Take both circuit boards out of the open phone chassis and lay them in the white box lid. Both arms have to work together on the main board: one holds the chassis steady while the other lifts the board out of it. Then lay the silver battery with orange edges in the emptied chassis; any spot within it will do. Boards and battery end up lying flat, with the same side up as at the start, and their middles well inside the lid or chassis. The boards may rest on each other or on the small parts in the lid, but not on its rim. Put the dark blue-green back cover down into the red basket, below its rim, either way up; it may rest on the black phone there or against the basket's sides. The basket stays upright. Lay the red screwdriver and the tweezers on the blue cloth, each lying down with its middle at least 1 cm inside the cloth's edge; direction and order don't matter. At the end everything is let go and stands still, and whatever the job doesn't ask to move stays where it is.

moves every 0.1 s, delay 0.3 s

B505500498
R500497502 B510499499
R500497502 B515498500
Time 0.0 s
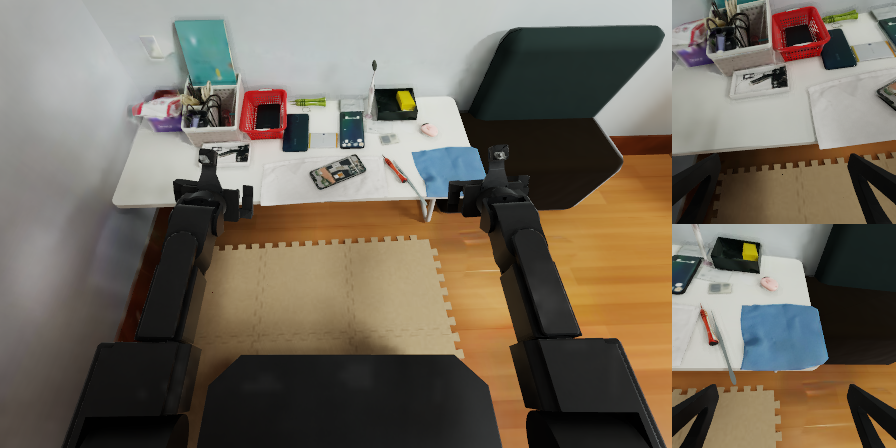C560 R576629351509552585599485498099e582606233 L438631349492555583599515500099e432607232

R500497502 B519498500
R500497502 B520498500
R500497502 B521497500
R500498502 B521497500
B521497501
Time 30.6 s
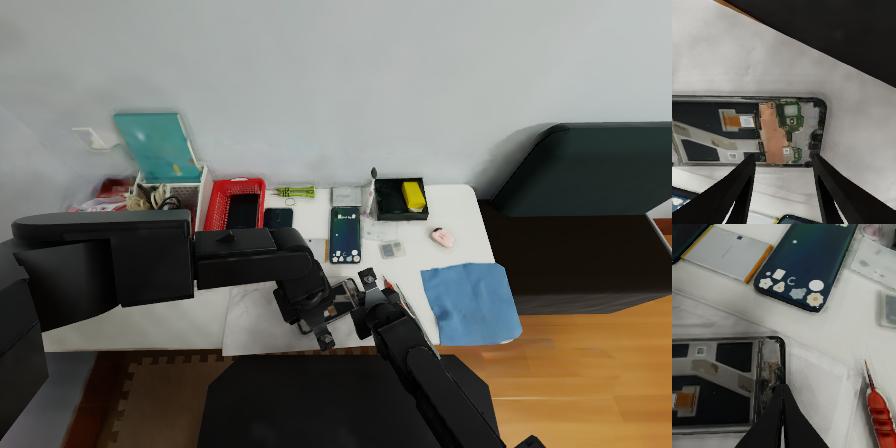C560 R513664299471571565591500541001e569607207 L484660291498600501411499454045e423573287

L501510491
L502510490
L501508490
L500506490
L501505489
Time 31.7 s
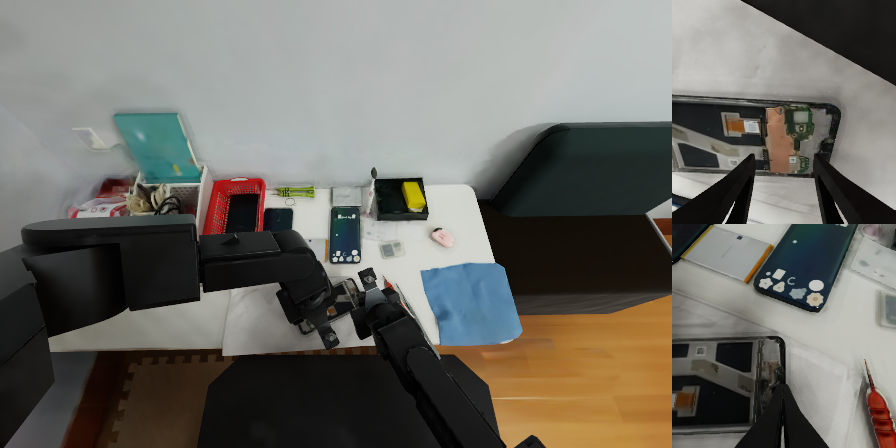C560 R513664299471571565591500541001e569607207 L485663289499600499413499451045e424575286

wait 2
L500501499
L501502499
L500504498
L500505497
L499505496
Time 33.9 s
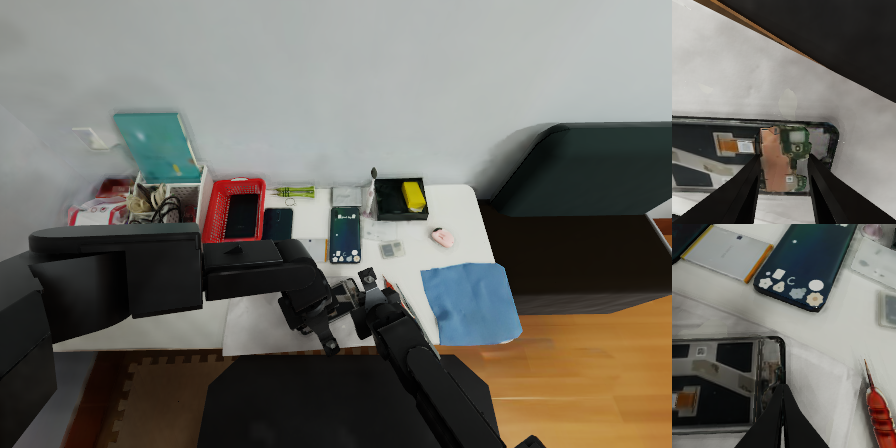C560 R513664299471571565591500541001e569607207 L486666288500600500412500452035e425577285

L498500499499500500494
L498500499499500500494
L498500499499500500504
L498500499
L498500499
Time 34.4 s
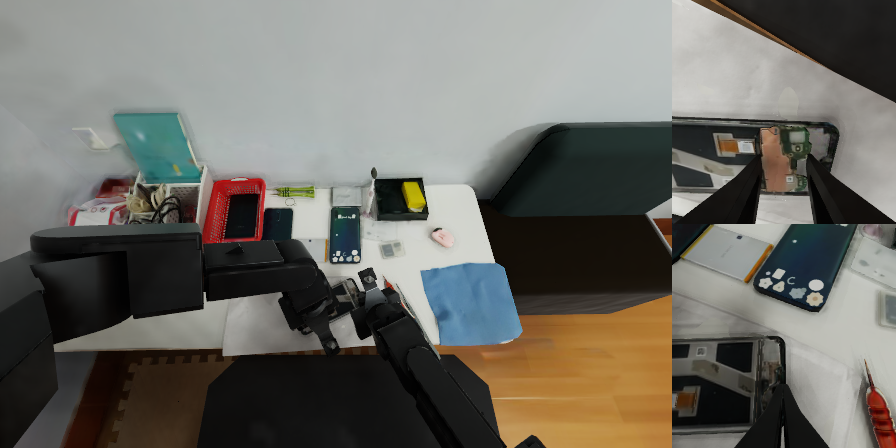C560 R513664299471571564591500541001e569607207 L486666288499600500412500452034e425577285

L498500499
L498500499
L498500499
L498500499
L498498499
L498495499
L498486500500499500500
L497477500500497500500
L489474509501493497500
L475476515502490496500
L463479518502488498500
L477484513501493499500
L481489515502493498500
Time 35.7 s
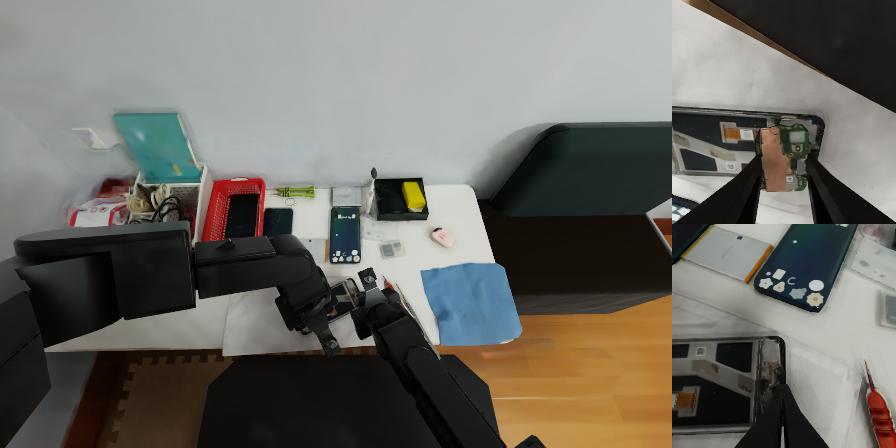C560 R513664299471570565591500541001e569607207 L482659287500600499416499446034e420575283

L478490518502491497500
L463490522503489499500
L467492519503491500500
L472492519503491499500
L471492522503490498500
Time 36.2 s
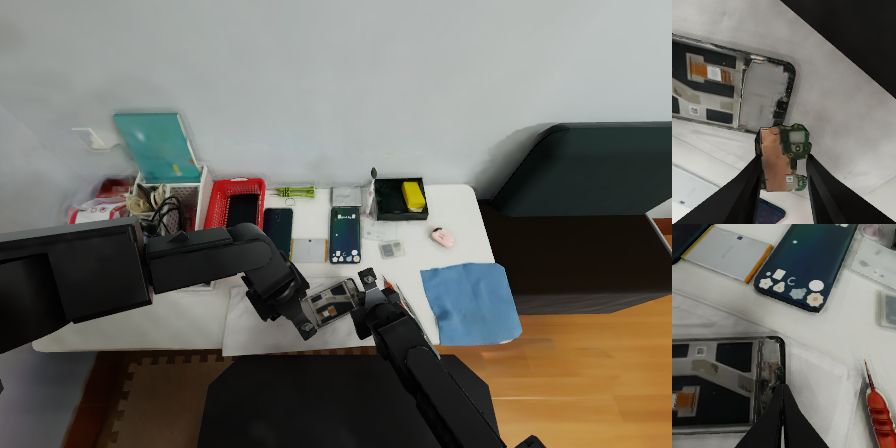C560 R513664299471570565591500541001e569607207 L470657291501600500423501436034e409571279

L462492524504489499500
L464493521503491501500
L467493520503491501500
L469492522504490499500
L462491524504488500500
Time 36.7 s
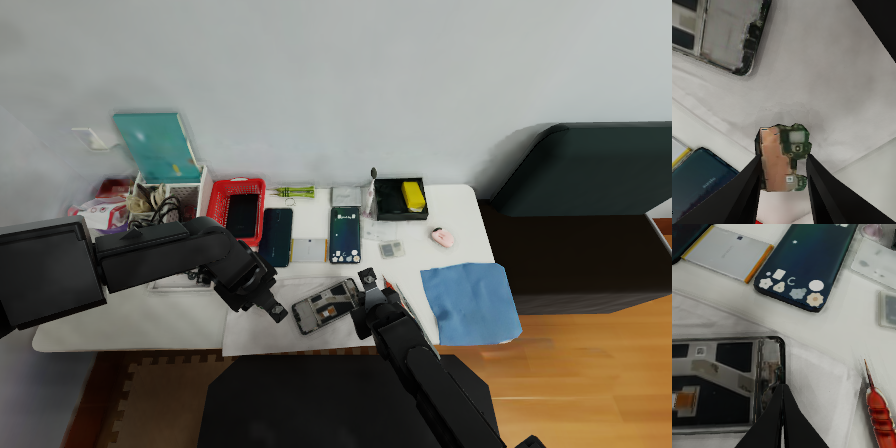C560 R513664299471570565591500541001e569607207 L454657296502600501435502424033e398565274

L463493520503491502500
L467493518503491500500
L467492518503490499500
L458492519503488500500
L462493516503490502500
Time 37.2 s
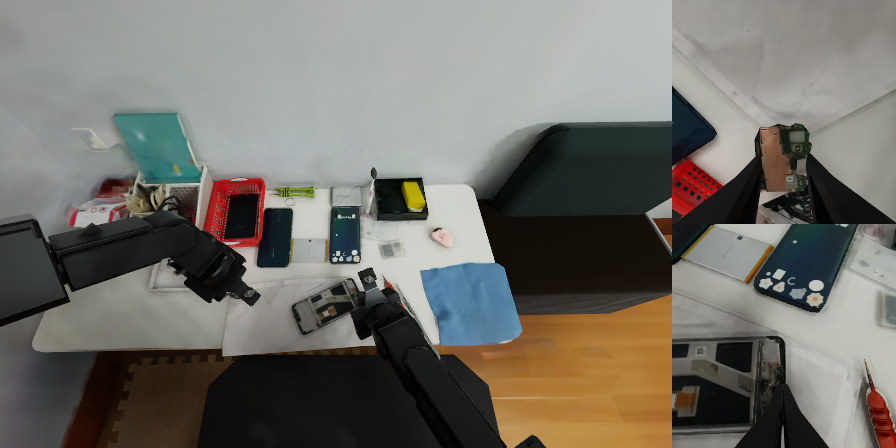C560 R513664299471570565591500541001e569607207 L442657301504600503446505416033e391560270

L465493513503491501500
L467493512503490499500
L457494511503488500500
L463494509502490501500
L468496507501490501500
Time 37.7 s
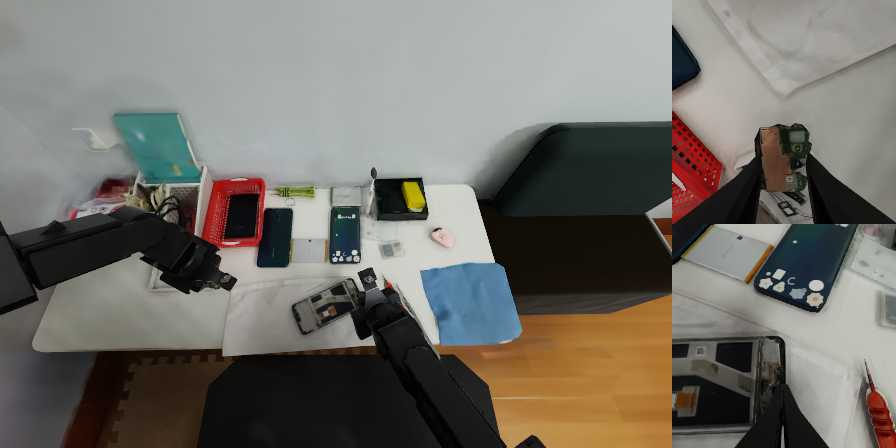C560 R513664299471570565591500541001e569607207 L429656306504600506458507410033e386557267

L475496509502491499500
L474497508502491499500
L472495507502492500500e493497490
L476495506502493500500
L482495507502494501500
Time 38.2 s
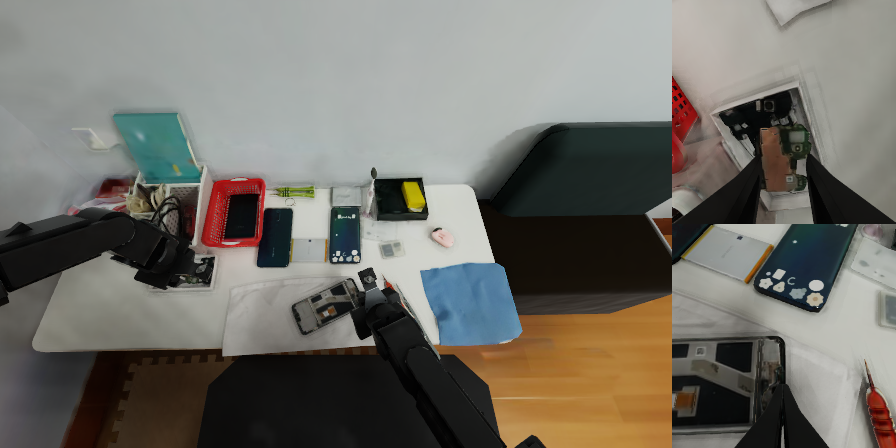C560 R513664299471570565591500541001e569607207 L415657308502600508471509405033e383554263

L488494507502496500500
L491495507502496500500
L491498506502496500500
L491500505501495499500
L492501505501495499500
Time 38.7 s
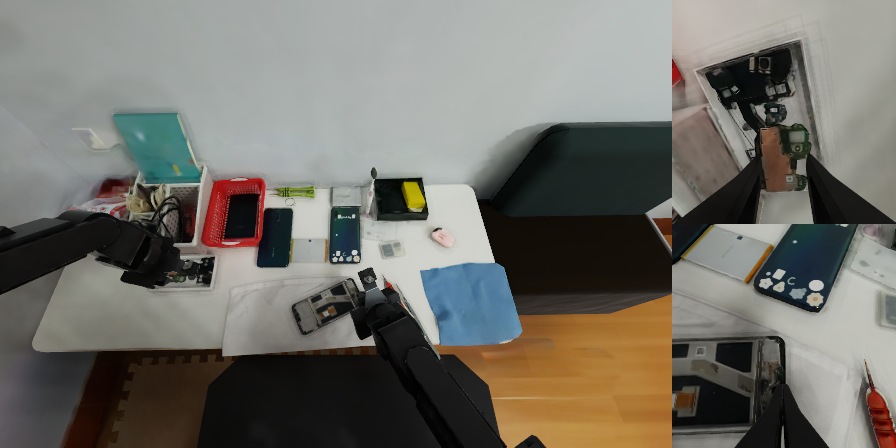C560 R513664299471570565591500541001e569607207 L408658309501600510479510403033e381554261

L493500506502495499500
L496498506502497499500
L500496506
L501495507
L501494507
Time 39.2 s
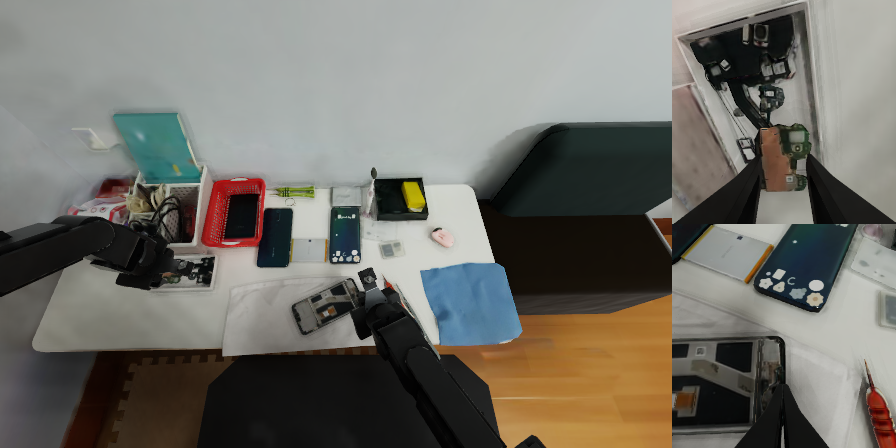C560 R513664299471570565591500541001e569607207 L403660308500599510484510402033e381555260

L501495507
L502495507
L501495506
L501496504
L501497504
L501497503
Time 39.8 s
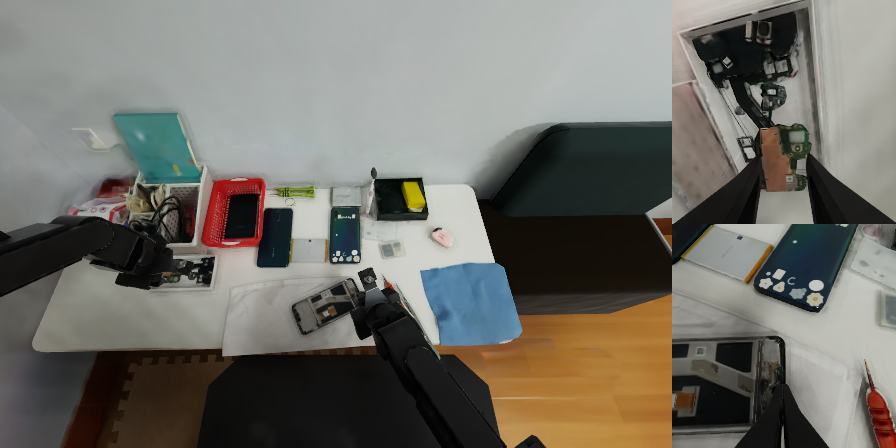C560 R513664299471570565591500541001e569607207 L403660309500599511485511402033e381555260

L500497503
L500498501
L500498501
L500499501
R500498500 L502500501
R500496500 L503502501
R499495501500500500514 L503507501
R499493502501500500508 L505512500
R499493502501500501505 L503512499
R499494502 L499510497
R501485501500500500500 L497507497499500502514
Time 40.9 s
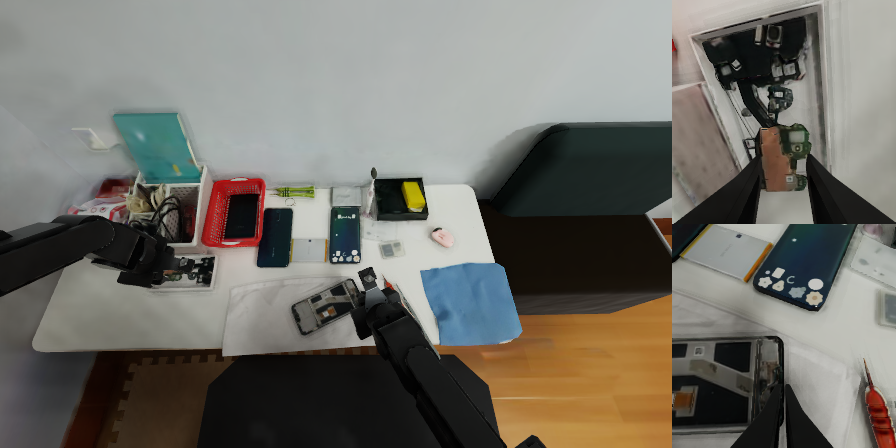C560 R513664298471571564591500541009e569607207 L405661311502599512486512402033e382555260

R502476500498500499500 L498506497498500502509
R513473496494500497500 L501505497499501501505
R524476491488500494500 L501504498
R533481489486500493514 L499499498
R535484491487500494514 L499495498
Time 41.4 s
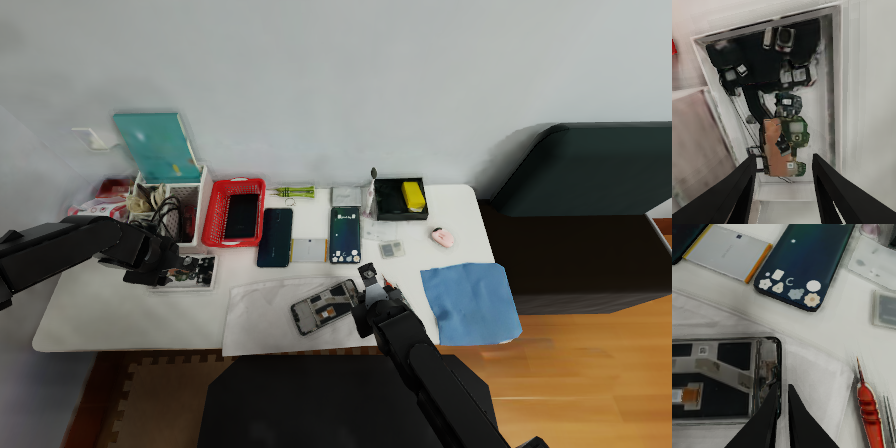C560 R514660297473578557591501542008e571607207 L405662311501599512487512402043e383557261

R534488492487500493508 L502488498
R535490493487500492500 L507482498499500500500
R528491495489500494500 L518482499
R526491502493501495500 L529486500500499500500
R522492502493501496500 L540491498
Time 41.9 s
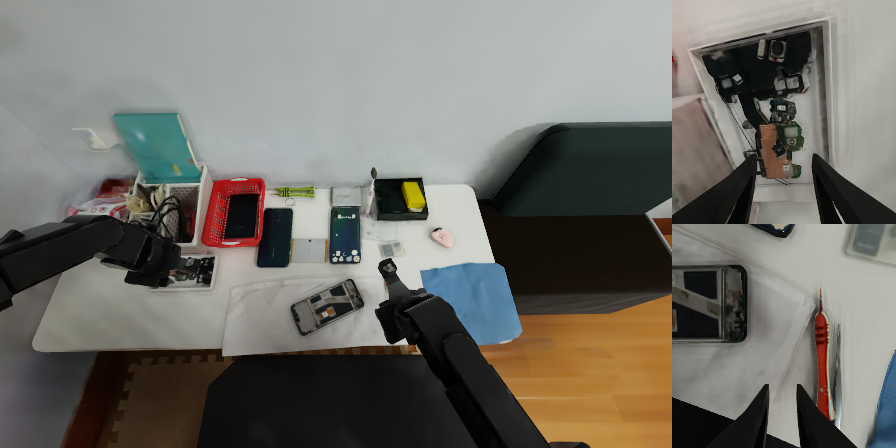C560 R530658285485595526590502543020e578606207 L407660309501600509487509401042e383557261

R522495499492500495500 L542496496499500499500
R522497500493500495500 L547501493
R522500501492500495500 L546505490498501498500
R515500503496500497500 L530505490498500498500
R509503505499501498500 L529504494498500498540
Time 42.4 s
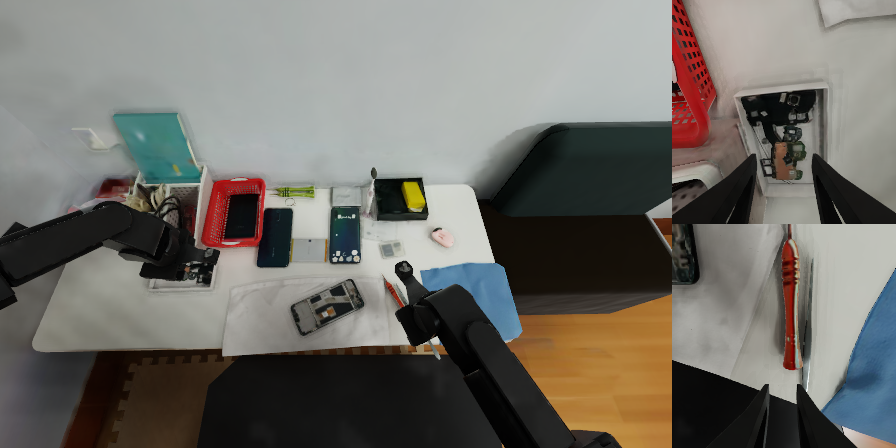C560 R540658281495600507590502543020e583605209 L421654311498599510490510401042e384558261

R506507503498500498500e508498510 L532503495497499500540
R505510503497500498500e508498513 L543504496498500499528
R504505504 L534504496499501498509e514518501
R500501503 L529503496498500498500e514517501
R498499502 L530504498
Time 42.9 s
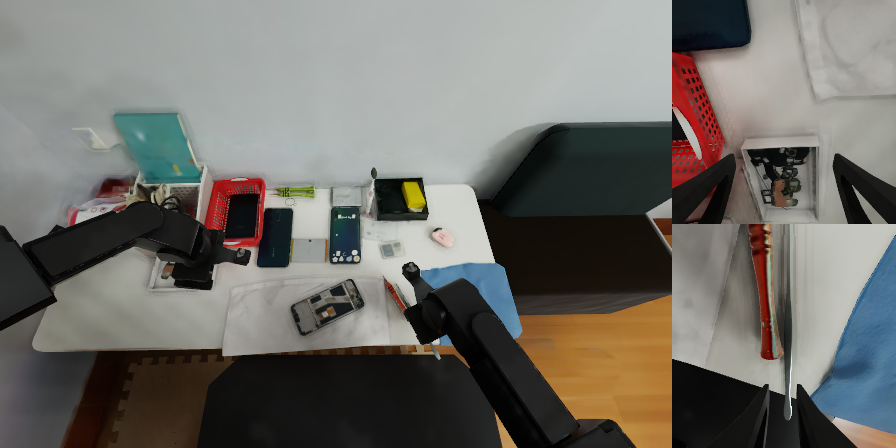C560 R545661281499600499591501542020e585604212 L436655310498600507493507401082e390564264

R499498502 L540504501498499499500
R498498503 L531504500
R498498503e508497507 L526503505498499499500
R500498503e509497508 L524502509498497501500
R503498503 L534502513
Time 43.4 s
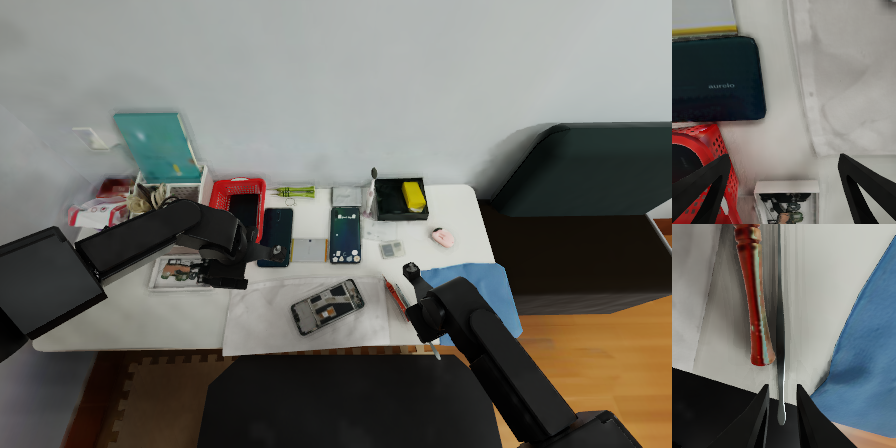C560 R545662281500600498591501542020e587604214 L453655311501600506493506400084e398572268

R499498501 L529498512
R498498501 L523497517500499500500
L520499520499497501500
L531499525499498500500
R498499500e508497507 L526497516
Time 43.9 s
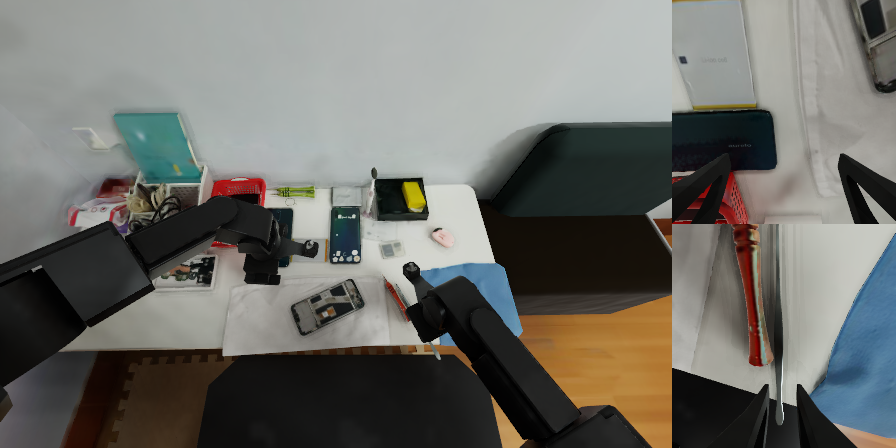C560 R546662281500600498590500543020e589603216 L464656313501600503495503400084e407577272

R498499500e509496508 L518501516500499501500
R503499501 L511505515499498502500
R502499501 L514505518499498502500
L518501516
L513502512
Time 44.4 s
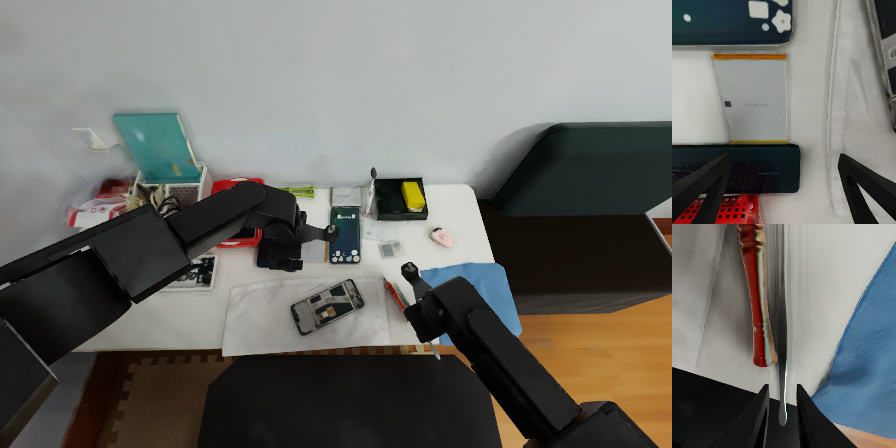C560 R545662281500600498590501543020e590603217 L474657321501600501499501400084e417578279

L505503509500500502500
Re509496508 L501505506
Re510496509 L501506505
R502500500 L500507504500500502500
L501507504
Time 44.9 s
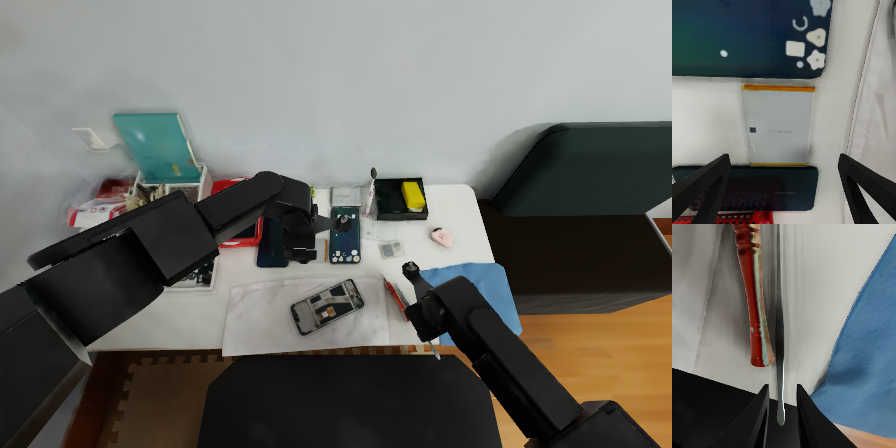C560 R545662281499600499591501542020e591603218 L481658326501600500501500400084e425578283

R498500499 L502506505
L501505505
R499500498e506497506 L500502505
Re506497505 L499500504
R502499501 L499498504
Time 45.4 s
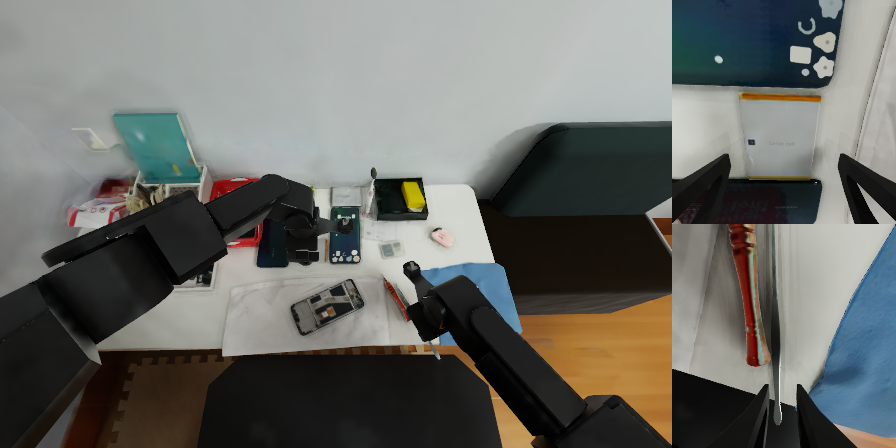C560 R546662281500600499590500543020e593602220 L482662326501600499502499400084e428578284

R503499502 L499498504
R502499502 L500498503
hold
hold
hold
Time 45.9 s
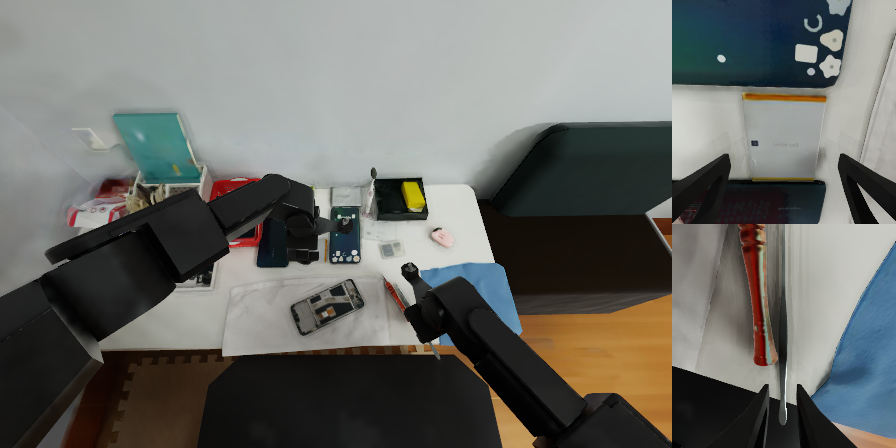C560 R545662281500600499590501543020e594601221 L481662327500600499501499400084e429578285

hold
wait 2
R499501498 L500501499
R498502497 L500502498500499500500
R498505494 L500506496
R498508493 L501509495
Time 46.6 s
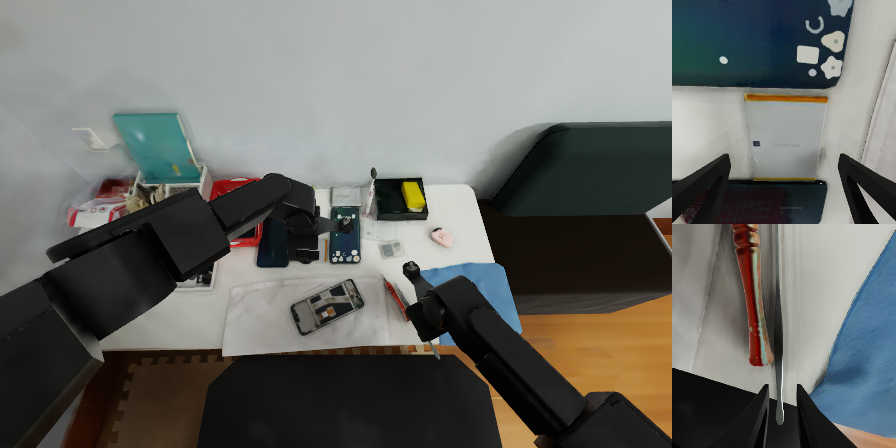C560 R545662281500600499590501543020e594601221 L481662327499600500501500400084e429578285

R499508492e504498502 L501508493
R499509493e504498504 L501509493
R502512493 L501509494
R503511499 L500511494
R501509498 L500510494
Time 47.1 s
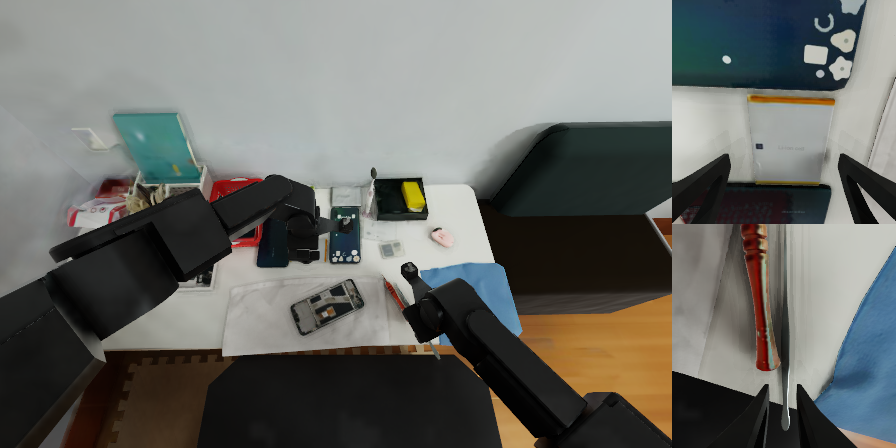C560 R544663280499600500590501543020e595601221 L481664328499600501502501400084e430578286

R500508497 L499509493
R499506497 L500506493
R499505497e502499504 L500505494
R498503498e502499504 L501504494
R501503499 L500504494
